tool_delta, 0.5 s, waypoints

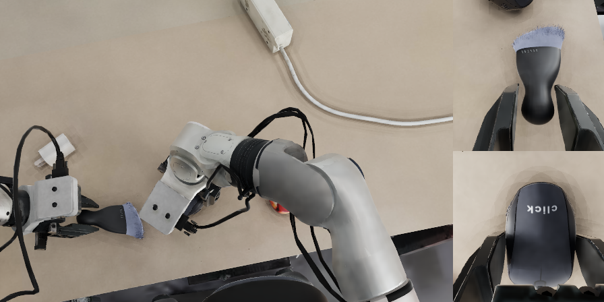R -50 915 182, -4 100 -7, -84 1 55, 53. L -191 881 134, 69 73 2, 7 -4 -100, 29. Camera 934, 0 97 25, 100 0 0

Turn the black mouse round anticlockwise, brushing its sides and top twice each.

R498495501507499413487 L500500500500500500471
